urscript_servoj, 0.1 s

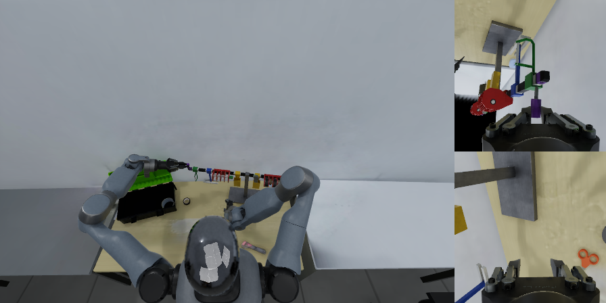R joints -119 -71 70 129 -83 25 -43, 438 -8 154, 62 26 -74, -78 18 -60, 46. L joints 125 38 -71 -63 84 11 -68, 615 223 331, 26 -89 -37, 96 28 1, 15. Camera -111 -51 1242, 68 2 -74, 0 -100 -3
servoj([-2.0828, -1.2385, 1.2249, 2.2576, -1.4547, 0.4396, -0.7450]) # right
rq_move(142) # right
servoj([2.1734, 0.6609, -1.2409, -1.1008, 1.4665, 0.1857, -1.1874]) # left
rq_move(217) # left

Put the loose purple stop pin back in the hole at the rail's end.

rq_move(138) # right
servoj([2.2003, 0.6415, -1.2573, -1.1189, 1.4303, 0.2107, -1.1600]) # left
rq_move(255) # left
